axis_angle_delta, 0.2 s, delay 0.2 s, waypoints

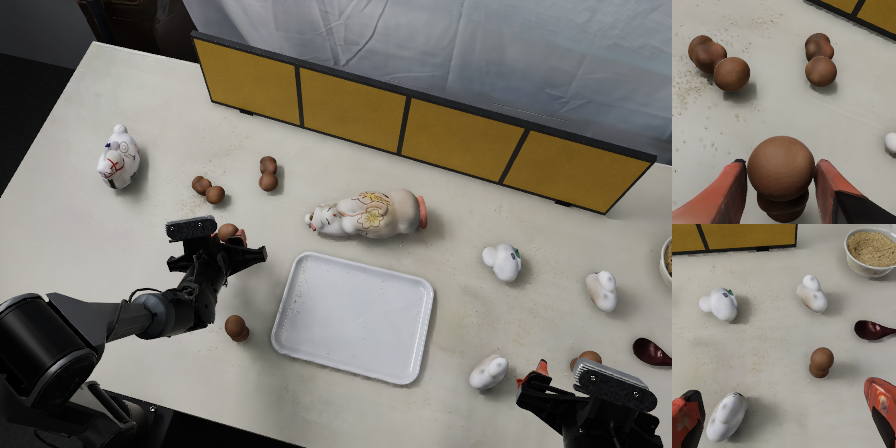R 203 -320 228, 74 -10 -66, -12 -99 2, 99. L 335 238 78, 78 11 -62, 29 -93 20, 37. Camera -8 -48 985, 42 11 -90, 26 -97 0

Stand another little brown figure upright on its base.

right position: 0.0 0.0 0.0; rotation: 0.00 0.96 0.29 0.4; gripper: 10.0
left position: -2.1 3.2 -1.3; rotation: 0.94 -0.32 0.07 13.9; gripper: 3.2
